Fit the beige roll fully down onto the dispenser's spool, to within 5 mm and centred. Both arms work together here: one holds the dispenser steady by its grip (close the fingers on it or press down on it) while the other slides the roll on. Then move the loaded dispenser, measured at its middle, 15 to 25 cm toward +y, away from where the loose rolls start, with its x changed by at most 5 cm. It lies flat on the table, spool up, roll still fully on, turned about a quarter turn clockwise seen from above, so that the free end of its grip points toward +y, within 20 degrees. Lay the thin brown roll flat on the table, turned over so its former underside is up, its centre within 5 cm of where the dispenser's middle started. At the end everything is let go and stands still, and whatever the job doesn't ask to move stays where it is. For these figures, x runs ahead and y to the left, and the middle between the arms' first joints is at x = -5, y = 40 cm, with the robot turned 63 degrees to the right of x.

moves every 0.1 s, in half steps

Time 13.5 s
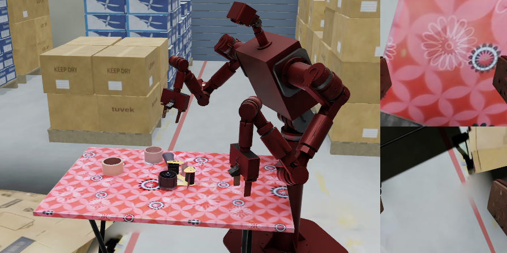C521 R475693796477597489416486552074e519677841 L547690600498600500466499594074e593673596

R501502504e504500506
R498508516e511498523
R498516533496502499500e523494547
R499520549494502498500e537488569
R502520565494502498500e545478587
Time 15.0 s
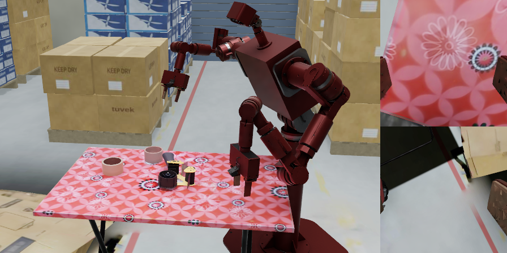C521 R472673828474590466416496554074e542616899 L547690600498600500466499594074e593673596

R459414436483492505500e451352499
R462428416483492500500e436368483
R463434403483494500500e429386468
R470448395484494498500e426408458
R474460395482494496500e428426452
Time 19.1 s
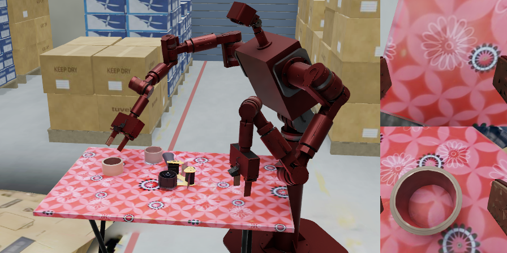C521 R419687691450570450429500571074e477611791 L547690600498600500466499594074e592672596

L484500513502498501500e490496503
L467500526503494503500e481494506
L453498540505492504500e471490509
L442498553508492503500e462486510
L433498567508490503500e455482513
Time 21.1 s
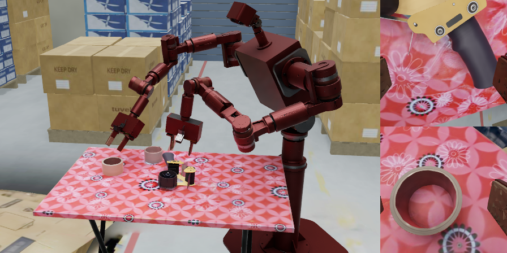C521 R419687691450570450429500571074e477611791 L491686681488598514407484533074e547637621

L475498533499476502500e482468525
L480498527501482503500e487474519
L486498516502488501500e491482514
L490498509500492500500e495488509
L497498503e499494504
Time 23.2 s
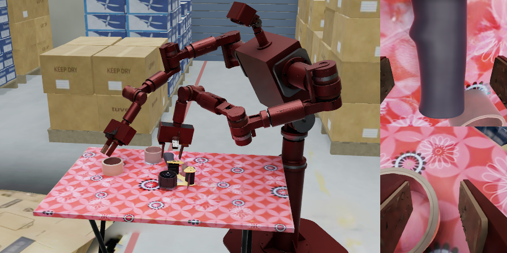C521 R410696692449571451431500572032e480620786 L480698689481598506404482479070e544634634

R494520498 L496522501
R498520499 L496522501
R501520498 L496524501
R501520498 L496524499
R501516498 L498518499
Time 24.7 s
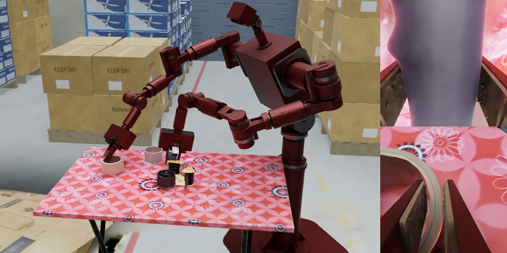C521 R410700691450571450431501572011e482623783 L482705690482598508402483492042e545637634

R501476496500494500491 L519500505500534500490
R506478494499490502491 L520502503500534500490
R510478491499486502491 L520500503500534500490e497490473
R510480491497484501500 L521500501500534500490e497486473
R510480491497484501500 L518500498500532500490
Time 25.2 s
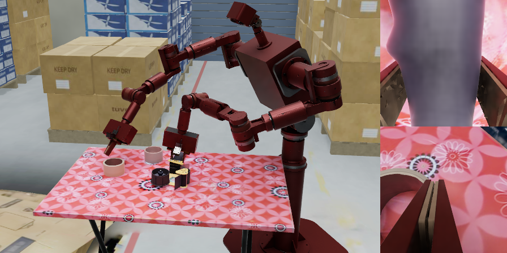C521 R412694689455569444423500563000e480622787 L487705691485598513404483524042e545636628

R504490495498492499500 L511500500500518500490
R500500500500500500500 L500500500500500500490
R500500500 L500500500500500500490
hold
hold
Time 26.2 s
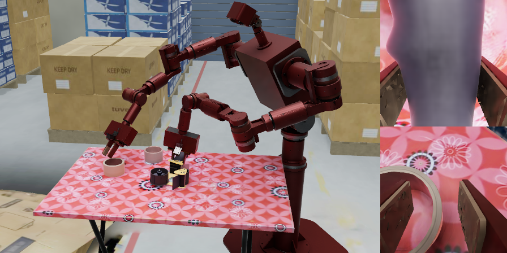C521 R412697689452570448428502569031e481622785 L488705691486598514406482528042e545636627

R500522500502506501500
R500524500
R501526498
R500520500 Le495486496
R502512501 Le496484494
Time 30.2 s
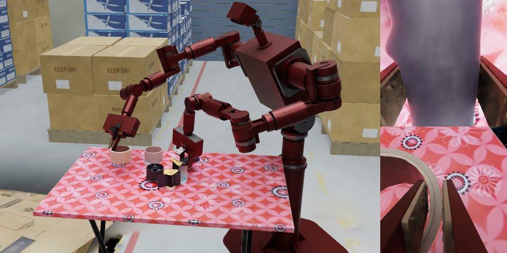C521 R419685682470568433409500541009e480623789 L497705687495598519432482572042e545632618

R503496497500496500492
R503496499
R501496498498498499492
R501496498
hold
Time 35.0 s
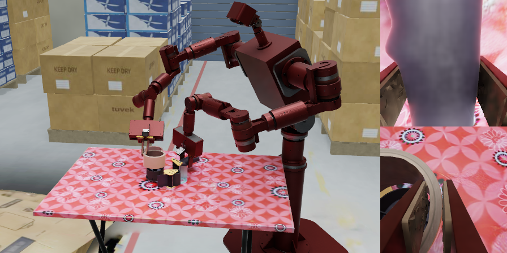C521 R454686668497565424400497502009e480623788 L497705687495598519433482572042e545631618

R501508496
R501508496
R501506498
R501506498
R501506498
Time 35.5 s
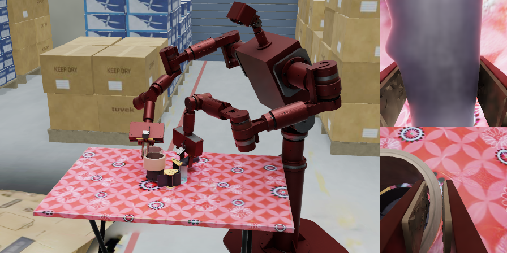C521 R455688667497565424400498502009e481624787 L497705687495598519433482572042e545631618

R500506500
R500504500
R501504498
R501504498
hold
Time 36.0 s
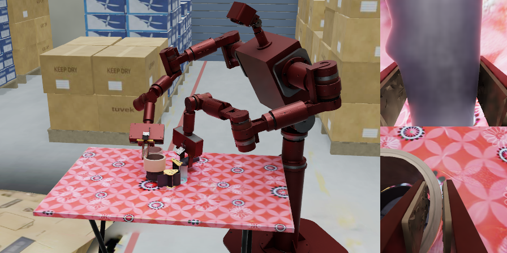C521 R455689667497565424400498502009e481625787 L497705687495598519433482572042e545631618

R500504500502500501492
R498504499504500499492
R499504497506500500492
R499504497506500500492
R501504498506500500492
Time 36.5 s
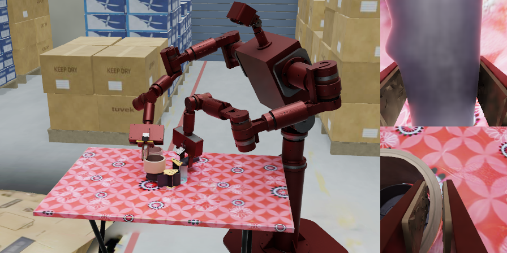C521 R455691667497568427400498503009e482624784 L497705687495598519433482572042e545631618

R500504500506500500492
hold
hold
hold
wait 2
R499510497506498500492
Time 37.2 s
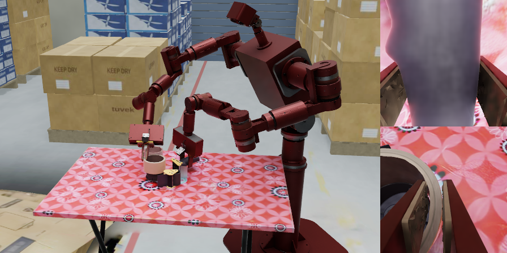C521 R454692667497571429400498502009e483623782 L497705688495598519433482572042e545631618

R499520496511498500492
R502520494509498499492
R501518496
R501510498502500501520
R500504500502500501520
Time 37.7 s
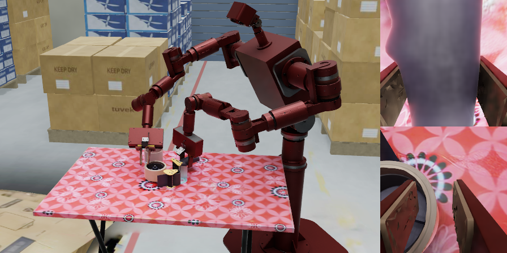C521 R454695666498574433400498501026e485623777 L497705688495598519433482572042e545631618

R501500498500500500505
hold
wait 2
R501490503
R501480504
R501476504
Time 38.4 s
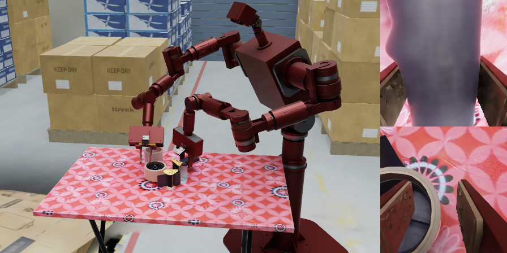C521 R455693666498574433400498501029e485622777 L497705688495598519433482572042e545631618

R498476506
R499476504
R499478504
R500478506
R500476506
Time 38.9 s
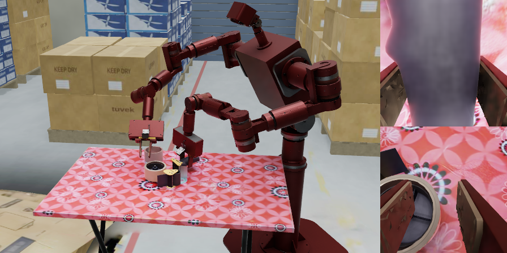C521 R455686667498574433400498501029e482618780 L497705688495598519433482572042e545631618

R499486502
hold
hold
hold
R495500513e495496509
R484498543506502502500e483484534
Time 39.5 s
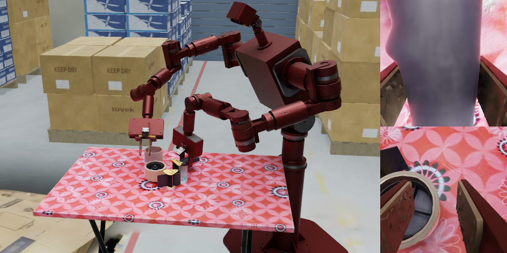C521 R454685670498575434400498501029e481615784 L497705688495598519433482572042e545631618

R472498581510506502500e470468564
R472500618513510500500e465454591
R475506644517512500500e467446607
R486512655518512498500e477446611
R499514649515514493500e488450604
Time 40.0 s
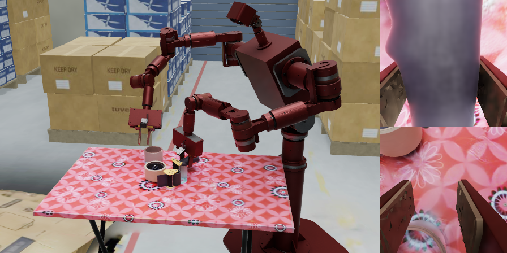C521 R450688705493584446401499511029e473604807 L497705688495598519433482572042e545631618

R507512622514512492500e495460583
R506508577508508496500e500476553
R502502529e501490522
R499498504
hold
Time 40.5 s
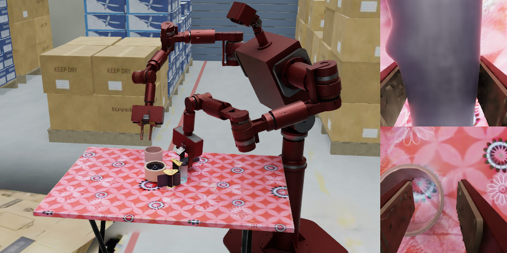C521 R451689719493587450401501516029e473598817 L497705688495598519433482572042e545631618

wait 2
R501508504500516500500 L510500497501504498490
R501514509500532500500 L519500494501508498490
R502514507499532502500 L524500494500508500490
R502516507499532502500 L524500494500508500490
R501516509502532501500 L524500494500508500490
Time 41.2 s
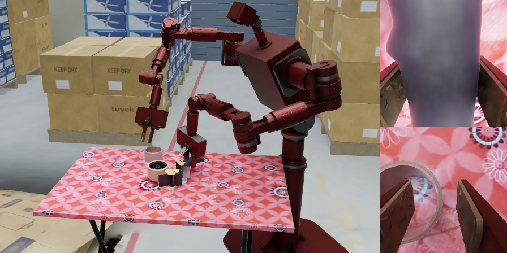C521 R451693721479587455411502546029e474591813 L502704686496598520439482577042e546632614

R502516507502532501500 L524502494500508500490
R502516507501532503500 L522502493500508500490
R502518507501530503500 L522500493498508499490
R502520505499522502500 L524500494499508497490
R502522505502514501500 L524500494501508498490
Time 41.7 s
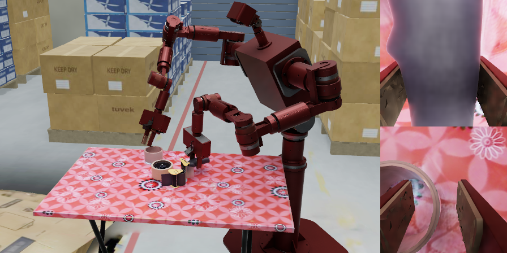C521 R451697723466586462427501568029e475588804 L508704685498598520445482582042e548632611

R501524503502508501500 L524500494500510500490
R501524498 L524500492500510500490
R500518500 L522500491500508500490
R500514500 L524502492500508500490
R500508500500500500472 L524502494500510500490
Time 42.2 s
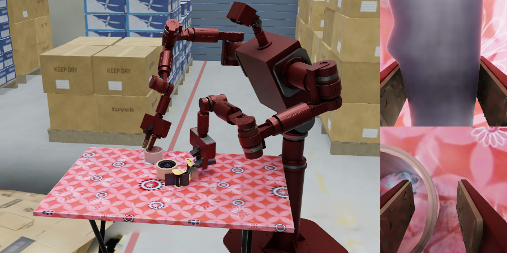C521 R452702723465587464429500570018e475591802 L514705683500598520453482587042e550633606

R500502500500500500472 L522500493500508500490
R500500500500500500494 L524500492500508500490
R500500500500500500494 L524500494500510500490
R500490500500500500494 L522500493500510500490
R500478500 L522500491500510500490
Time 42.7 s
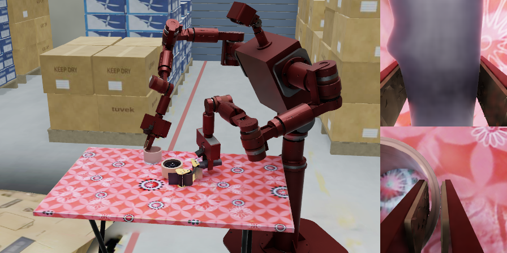C521 R452701723465586464428501570008e475590802 L521704681501598520462482591042e551634603

R500474500 L524500492500508500490
R500476500 L524500494500508500490
R500476500 L522500493500510500490
R498474499 L522500491498510499490
R504482495495504492494 L522502491498508499490
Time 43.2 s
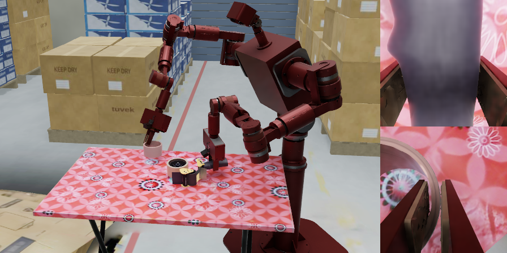C521 R452695723466587463429502570008e475586804 L527704679503598520469482594042e553634600

R509490493489508483494 L522500493500510500490
R510494491489510483494 L524500492501510498490
R510494491489510483494 L524500492501510498490
R510494489488510481494 L522500491500510500490
R510496489488512481494 L522500491500510500490
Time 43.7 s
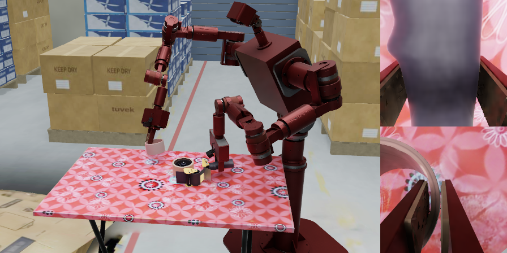C521 R455693720477587457437521575008e474590810 L533704677505598520479482596042e555635597

R510494491489510483494 L522500491500510500490
R510494491489510483494 L522502491500510500490
R510494491490510481494 L524502492500508500490e514516492
R512494490490510481494 L524500492500508500490e514518492
R512494490488512481494 L524500492500508500490
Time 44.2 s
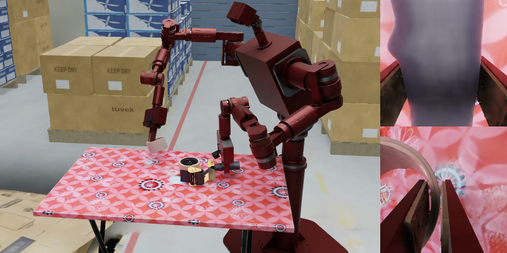C521 R458691717488585449449538577008e473595815 L539704674507598519489482598042e558637594

R510494491487510483494 L522500491500508500490
R510494491489510483494 L522500491500510500490
R510494489490510481494 L522500491500510500490
R510494489489510483494 L522502491499510497490
R510496491489510483494 L522502491500510500490e514520497
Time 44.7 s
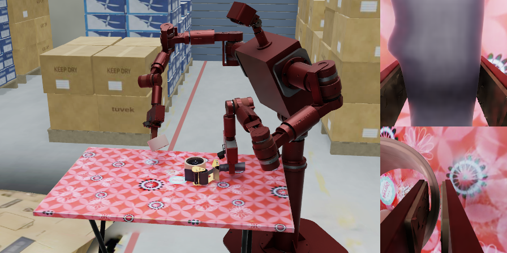C521 R461689714496581441464554576008e473601820 L545704672508598518497482598042e560638591

R510494491488510481494 L524500492500510500490e517524495
R510494491488510481494 L524500492501510498490
R510494491489510483494 L522500491500512500490
R510494489489510483494 L522500491500512500490
R508494490490510481494 L522500491500510500490e514518497
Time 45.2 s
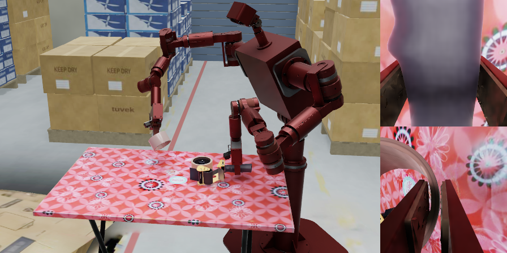C521 R464687711504574433482567572008e473608825 L551704669510598517507482598042e563641589

R510494491490510481494 L523500489500510500490e518524498
R510494489487512483494 L515502495500506500533
R510494491487510483494 L504502499500500500533
R510492491490510481494 L500500500500500500522
R510492491490510481494
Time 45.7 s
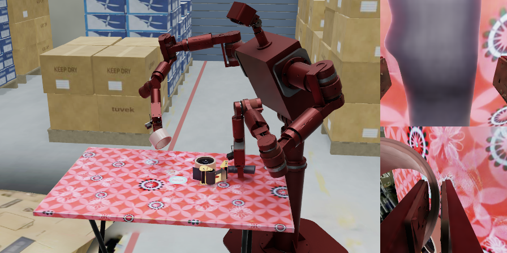C521 R467685708509565425501576565008e475616828 L554705669511598517511482598074e566644589

R509490493487510483494 L501490498e506516506
R506492494488510481494 L499478496e504516506
R506490494490510481494 L501476496
R506490494490510481494 L499476497
R506488496487510483494 L497476497499500497500
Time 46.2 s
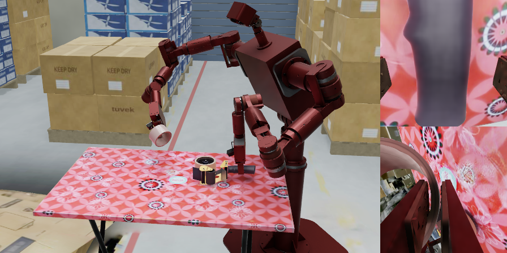C521 R469682706512554417520581556008e477623832 L554699667512598517511482598074e566644589

R506488496488510481494 L498476495
R503488497490510481494 L496476494499502496500e497504509
R503486497489510483494 L495476496498502493500e495508513
R501484498489510483494 L496478499499500491500
R501484498490510481494 L494476498499502491500
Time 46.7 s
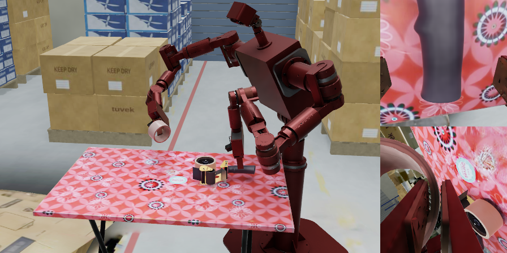C521 R469677705512543411539581544008e480630836 L553693666518597516511482598074e563643591

R501484498488510481494 L493476495499502491500
R501484498487510483494 L492476497500502489500
R503486499489510483494 L492476497500502489500
R503486499490510481494 L493476495499502491500e489494513
R500492500493506489494 L497486497e494502511
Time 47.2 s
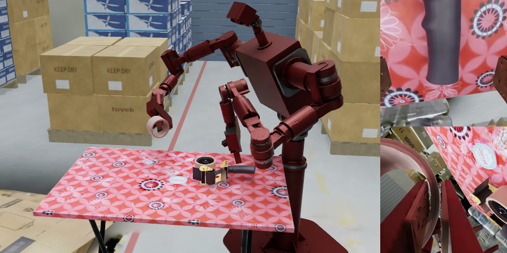C521 R470673704510532406555577532008e483636839 L551686665526595515511482598074e559639593

hold
hold
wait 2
L490498516506496502500e501506504
L462490557519482507500e503522514
L427476601538464514500e507542526
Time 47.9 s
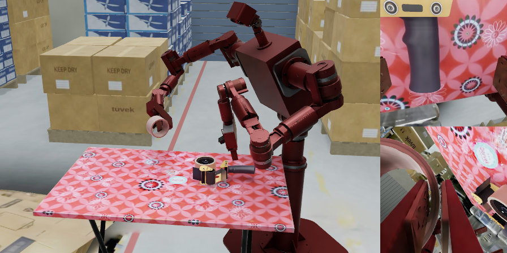C521 R470673704510531406556577531008e483637839 L545684674520594527502472596074e560643597

L393454629554448515500e516562538
L362426633567436514500e522574551
L338406611576428508500e531582560
L322400569578420503500e539582568
L317408516575418498500e546580572
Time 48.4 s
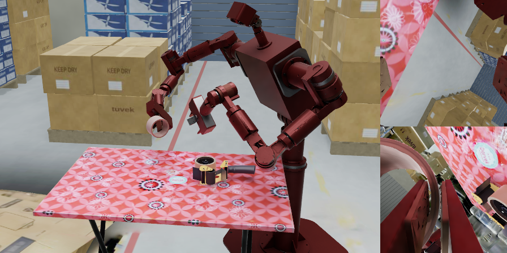C521 R470673704509531406556577531008e483637839 L502662700474556579455421541074e568663610

L330434465570422494500e549572571
L351466429564428489500e552562568
L386496416551440489500e546548560
L422514427536456490500e537534545
L459514455520474492500e522518527
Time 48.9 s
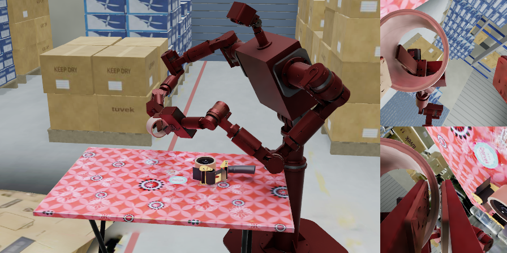C521 R470673704509531406556577531008e483637839 L470656683433523571444422472074e579676625

L487506484507490498500e509508510
hold
hold
hold
hold
L494504504502500501460
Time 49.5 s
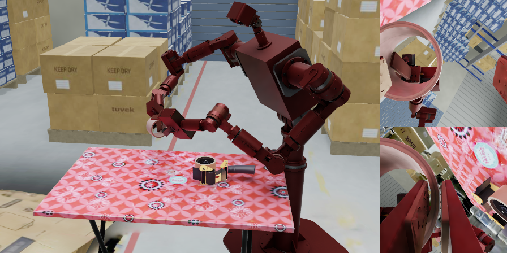C521 R470673704509531406556577531008e483637839 L469657682431522569444423469062e580677626

L490506511502500501460
L491506512500500500480
L492504510500500500490e495494479
L491504512e494492475
L492504510
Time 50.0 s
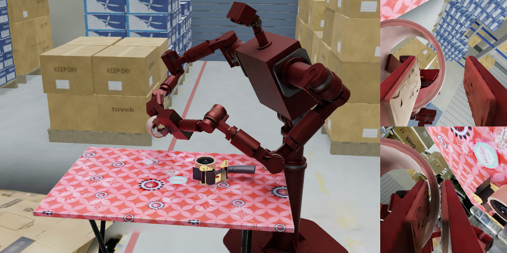C521 R470673704509531406556577531008e483637839 L466658685431521569445423468030e579676625

L494502504502500501500
L494502506
L495502509e494494487
L495500509e494492483
L494502506
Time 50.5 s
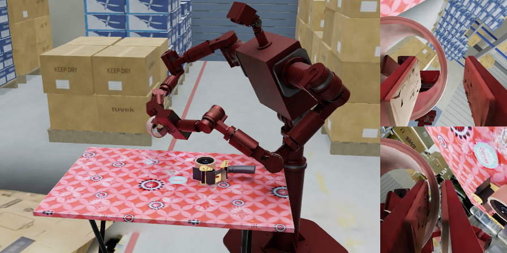C521 R470673704509531406556577531008e483637839 L465659687431520570445423468030e578675624

L495500507
L497500508
L496500505
L496500505e495494483
L498500506e494492481
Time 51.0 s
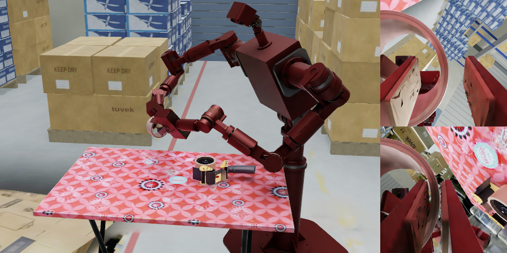C521 R470673704509531406556577531008e483637839 L464659689431520570444423468030e577674623

L497500503
L497500503
L499500504
L499500504
L497500503
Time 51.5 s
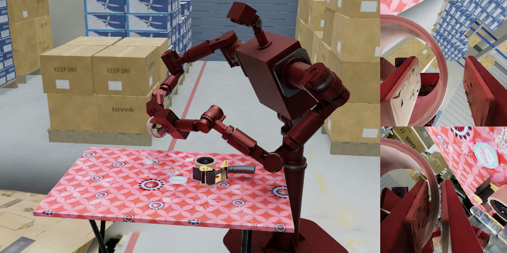C521 R470673704509531406556577531008e483637839 L463659689431521570444423468030e576673622

Le497494486
L499500504e495492483
L499500504
L499500504
L497500503
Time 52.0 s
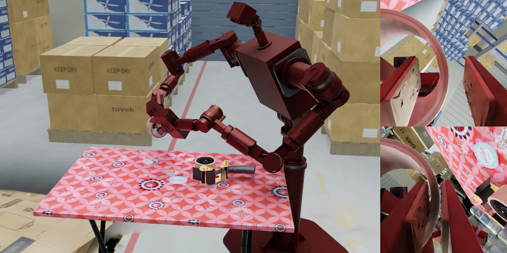C521 R470673704509531406556577531008e483637839 L463659690431520570444423468030e575673620

L496500505
L499500504500500500471
L500500500500500500471e499496491
L500500500500500500494e499496491
L500500500500500500494
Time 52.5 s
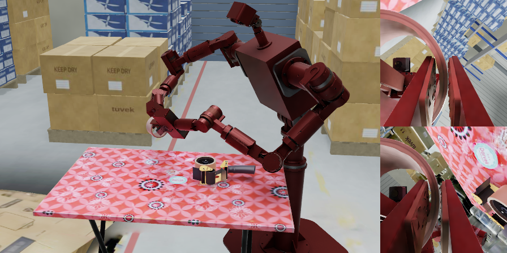C521 R470673704509531406556577531008e483637839 L462659691431521569445423468007e575672620

L500500500500500500494
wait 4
R500500500500500500520
R500500500502500501520
R500500500500500500505
hold
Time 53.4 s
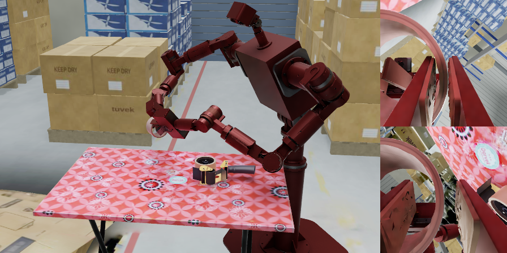C521 R469673704509531405556577531027e483637839 L462659691431521570445423468007e575672620

hold
hold
R495498509
R489496517
R493498512
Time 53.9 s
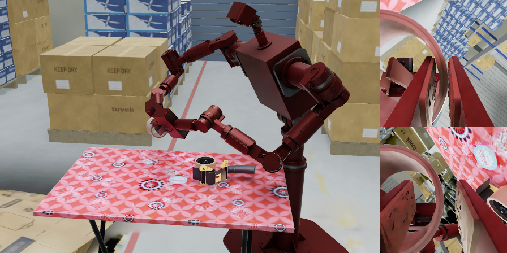C521 R468673706509531405556577531027e483637841 L462659691431521570445423468007e575672620

R494498511
R493496514
R493496512
R493492512
R493486514
